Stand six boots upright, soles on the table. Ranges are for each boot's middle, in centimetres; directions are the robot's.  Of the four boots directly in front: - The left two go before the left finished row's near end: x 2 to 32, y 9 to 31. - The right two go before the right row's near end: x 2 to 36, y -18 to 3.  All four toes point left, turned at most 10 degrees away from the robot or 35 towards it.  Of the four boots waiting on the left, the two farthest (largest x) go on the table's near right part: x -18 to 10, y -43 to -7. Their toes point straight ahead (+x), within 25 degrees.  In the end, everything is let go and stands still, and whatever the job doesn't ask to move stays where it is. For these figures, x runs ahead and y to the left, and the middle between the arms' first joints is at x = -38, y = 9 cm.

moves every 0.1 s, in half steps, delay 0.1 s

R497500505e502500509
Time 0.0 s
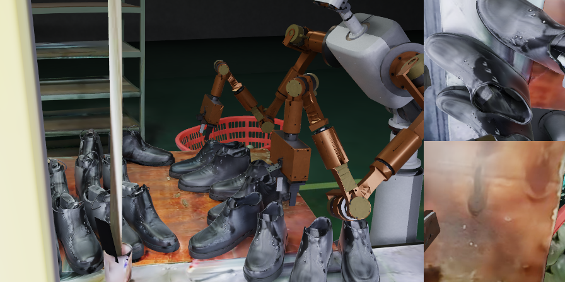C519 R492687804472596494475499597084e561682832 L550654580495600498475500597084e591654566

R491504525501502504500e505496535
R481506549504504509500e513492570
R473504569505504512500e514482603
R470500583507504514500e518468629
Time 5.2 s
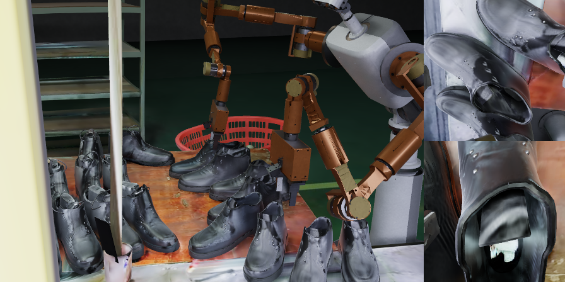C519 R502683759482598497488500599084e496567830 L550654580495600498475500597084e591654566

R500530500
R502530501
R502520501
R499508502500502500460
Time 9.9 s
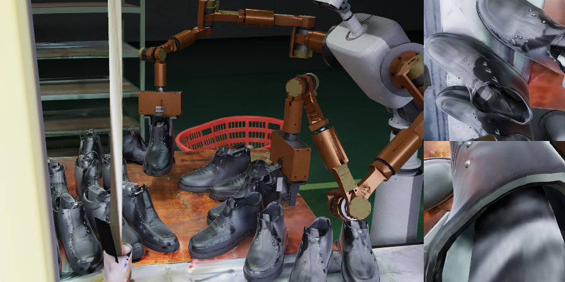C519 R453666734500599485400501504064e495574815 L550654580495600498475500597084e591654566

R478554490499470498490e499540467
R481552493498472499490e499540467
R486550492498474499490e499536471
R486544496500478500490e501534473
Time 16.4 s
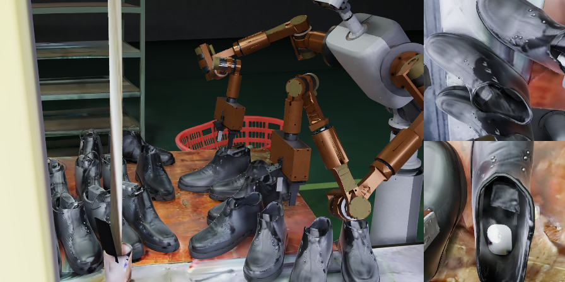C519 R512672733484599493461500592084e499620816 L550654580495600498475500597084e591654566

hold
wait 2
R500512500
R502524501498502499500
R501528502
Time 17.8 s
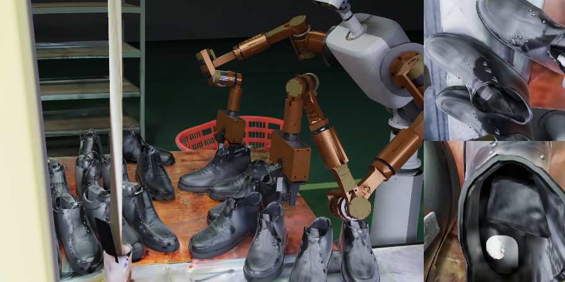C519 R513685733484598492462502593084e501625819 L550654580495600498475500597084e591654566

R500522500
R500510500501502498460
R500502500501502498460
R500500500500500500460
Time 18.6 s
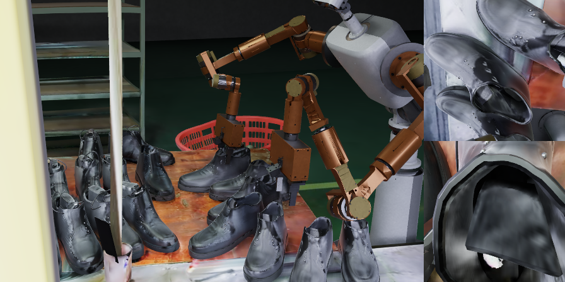C519 R512688734484599493463501593063e502626819 L550654580495600498475500597084e591654566

R500456500
R499432502
R498414499
R498420499
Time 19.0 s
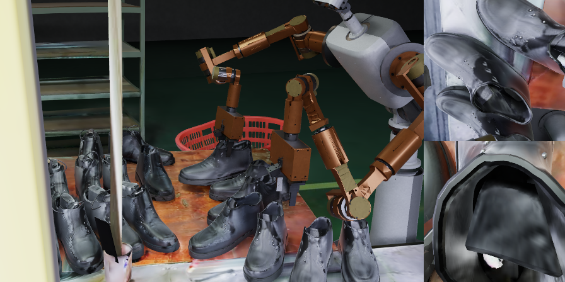C519 R512676734485599494463501593063e500621818 L550654580495600498475500597084e591654566

R498434499e484450490
R489450501499488502490e486454505
R478460505499476502490
R471472509500470500490
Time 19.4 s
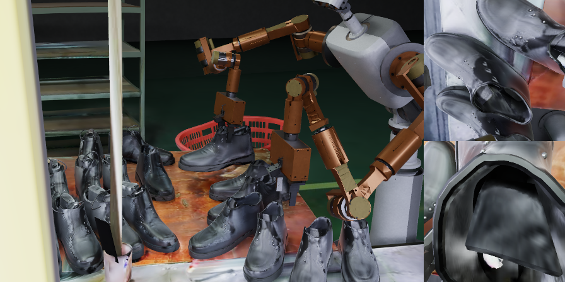C519 R511665734485599492455501589063e497612819 L550654580495600498475500597084e591654566

R464474511500466500490
R461474513500466500490
R462474511500466500490
R462476511500466500490
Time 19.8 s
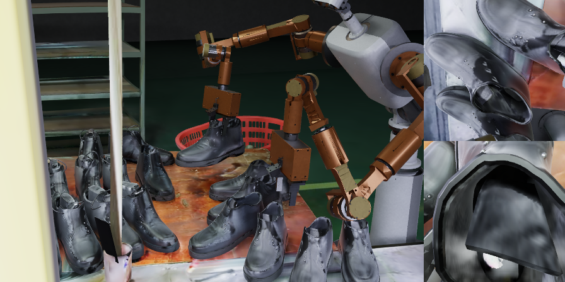C519 R504660736488599488432501573063e496607825 L550654580495600498475500597084e591654566

R462476511500464500490
R462476511500464500490
R462476511500466500490
R463476513500466500490
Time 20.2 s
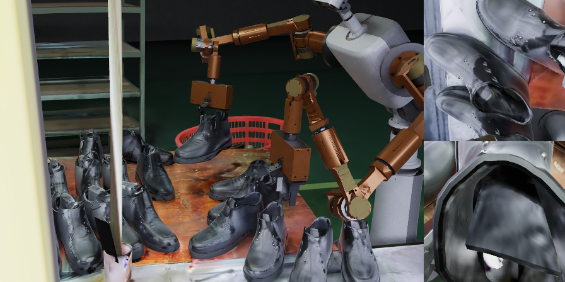C519 R496655738492599485414501552063e496603830 L550654580495600498475500597084e591654566

R464474511500464500490
R469478508500468500490
R475484508500474500490
R488492505500488500490
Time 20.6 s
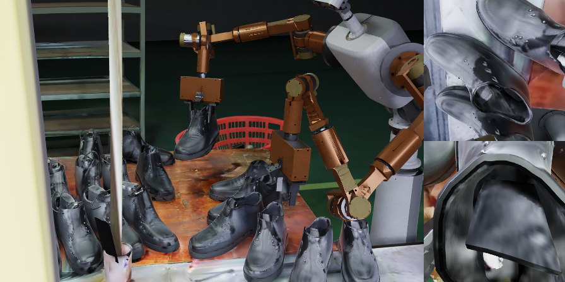C519 R489651740496599484405501530063e496600833 L550654580495600498475500597084e591654566

R496496501
hold
hold
R499502502500498500490e499500502
R498510501500492500490e501502502
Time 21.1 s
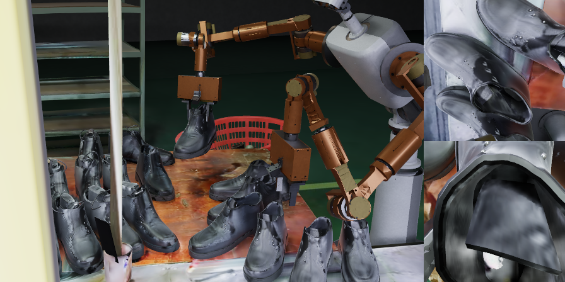C519 R489651740496599483404501529063e496600833 L550654580495600498475500597084e591654566

R492520498501484498490e502506501
R488532499501478498490e502508501
R486540498501472498490e502510501
R484546500502468499490e502512499
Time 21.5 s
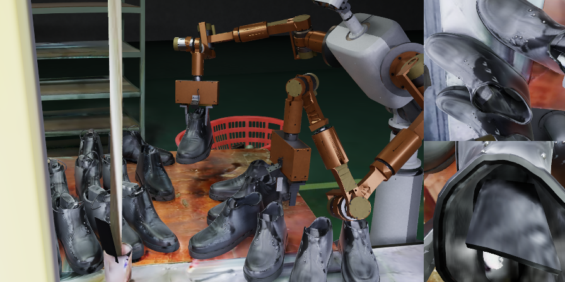C519 R486657740500599483401502512063e496602834 L550654580495600498475500597084e591654566

R481552501502466499490e502512499
R478556505501464498490e504514501
R480558507498464499490e503514503
R479558509498466499490e503514503
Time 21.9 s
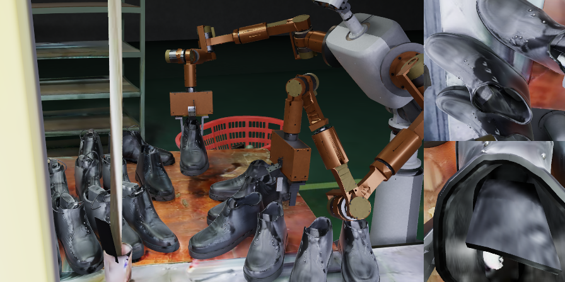C519 R481668741504599484401502485063e497604834 L550654580495600498475500597084e591654566

R478558511500466500490e502514501
R480554511499468502490e502512499
R482548512499474502490e502510501
R485538510500478500490e502508501
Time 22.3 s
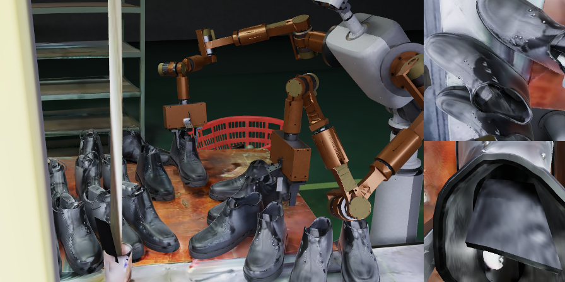C519 R477680743507599484407501462063e497607834 L550654580495600498475500597084e591654566

R490528508500484500490e502506499
R495516505500490500490e502504501
R498506501e500502500
hold
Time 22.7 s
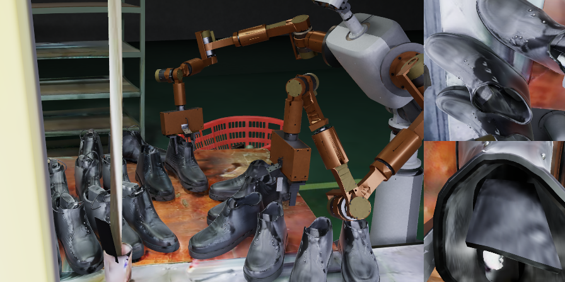C519 R475684744508599485411501455063e497608834 L550654580495600498475500597084e591654566

hold
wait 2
R502512501
R501524502
R501530502
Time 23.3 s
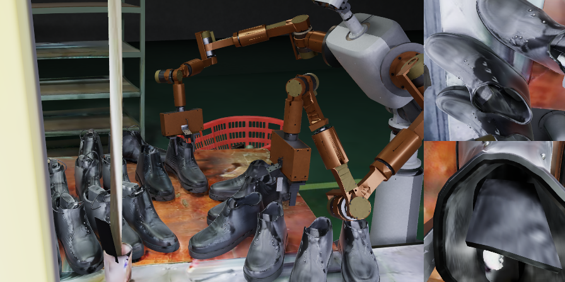C519 R475686745509599485411501455063e497608834 L550654580495600498475500597084e591654566

R500520500
R500506500500502500522
R500500500499502502522
R501500498499500502514
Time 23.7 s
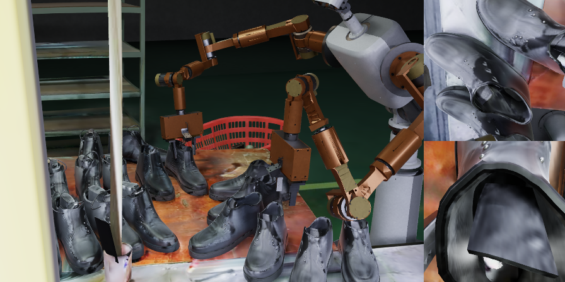C519 R476687744508598484411500455085e498610834 L550654580495600498475500597084e591654566

hold
hold
hold
R500478500
R500452500
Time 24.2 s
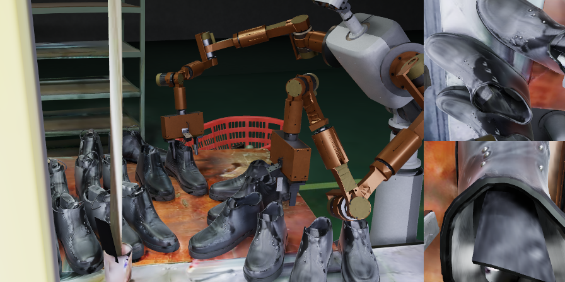C519 R476687744508599485411500454085e497608834 L550654580495600498475500597084e591654566

R500432500
R498422499
R492416516
R487414534
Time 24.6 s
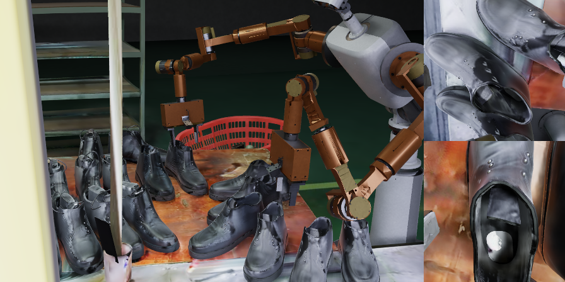C519 R476671745508598485411500454085e497602837 L550654580495600498475500597084e591654566

R477426562
R470436581
R468442591
R468442591
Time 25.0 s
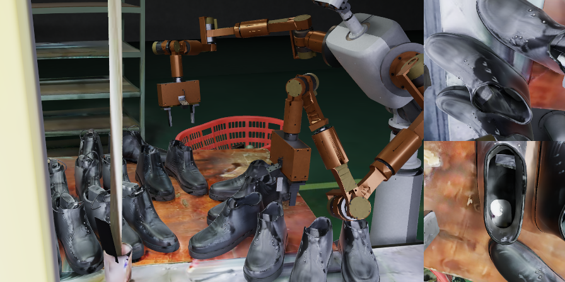C519 R470657760508598485411500454085e498594847 L550654580495600498475500597084e591654566

R468440591
R468440591
R468440591
R470440591
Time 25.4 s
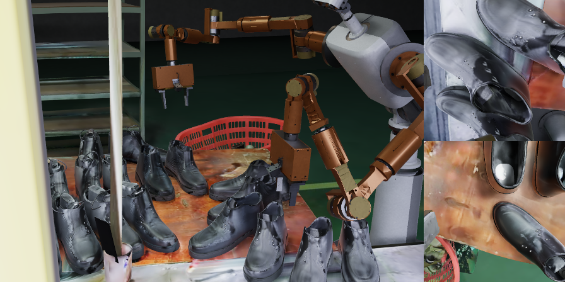C519 R464644779508599485411500454085e502588859 L550654580495600498475500597084e591654566

R475454570
R483468549
R491482527
R498494508
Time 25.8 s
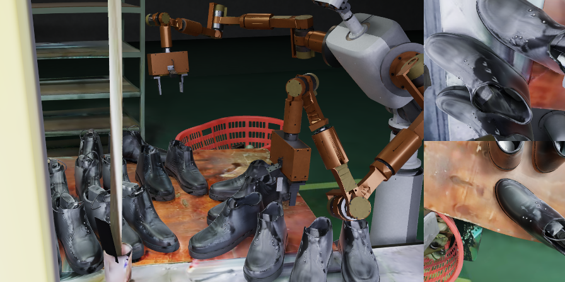C519 R460637791508599485411500455085e505584865 L550654580495600498475500597084e591654566

hold
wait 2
L495498503499498502500e499498498
L482494512497496505500e495490495
L465488522495492511500e490482489
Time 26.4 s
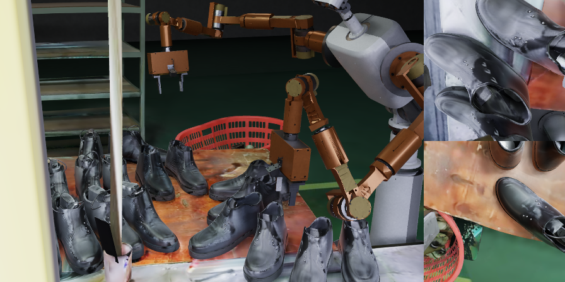C519 R460637791508599485411500455085e505584865 L548654581494600497473501596084e590653565

L450484532493488517500e486472484
L441484544492486521500e483464479
L436486553494484523500e481458476
L434488563495484526500e479452476
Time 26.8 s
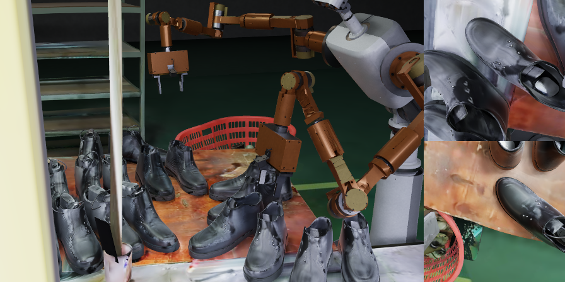C519 R460637791508599485411500455085e505584865 L536651590480598492462500593084e587646561

L436496570497484526500e480448474
L445506574502484523500e482446475
L453518575505484520500e484446475
L465530571507484519500e486446476
